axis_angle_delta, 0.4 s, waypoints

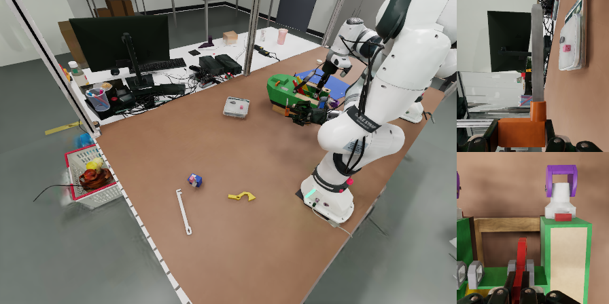R 355 77 190, 4 1 -100, -23 97 0, 10. L 343 373 179, 90 42 -13, -9 -12 -99, 49. Camera -50 1170 752, 47 -48 -74, -66 -75 7

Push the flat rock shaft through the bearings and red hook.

right position: 0.0 0.0 0.0; rotation: 0.71 0.68 -0.19 0.1; gripper: 0.0
left position: -3.4 -12.0 0.4; rotation: 0.26 -0.31 -0.91 24.2; gripper: 0.9
